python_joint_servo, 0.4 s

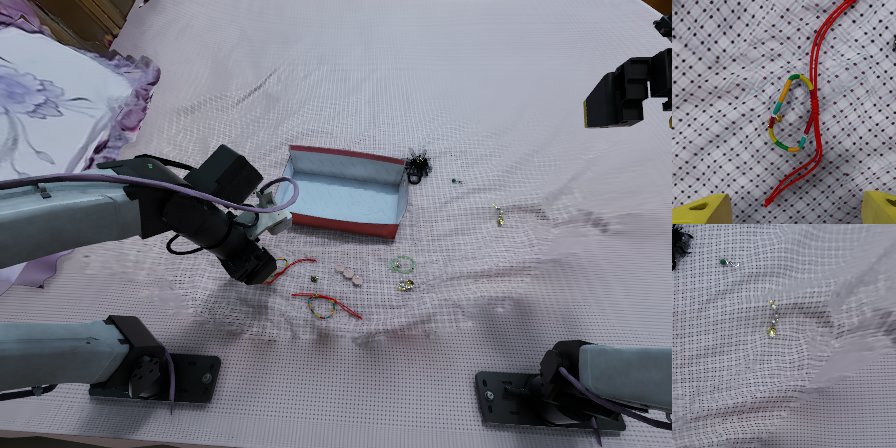R joints -13 76 98 -82 -6 -12, 275 -356 314, 50 -1 -86, 0 -100 1, 94. L joints -35 69 42 -47 3 8, 189 167 74, 19 -19 -96, -70 -72 1, 52. Camera -69 -5 548, 59 6 -81, 6 -100 -3
right.servo_j([-0.232, 1.330, 1.717, -1.439, -0.107, -0.204])
right.gripper.move(0.094)
left.servo_j([-0.614, 1.207, 0.734, -0.822, 0.046, 0.147])
left.gripper.move(0.052)

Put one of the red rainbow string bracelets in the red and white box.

left.servo_j([-0.616, 1.210, 0.727, -0.822, 0.043, 0.141])
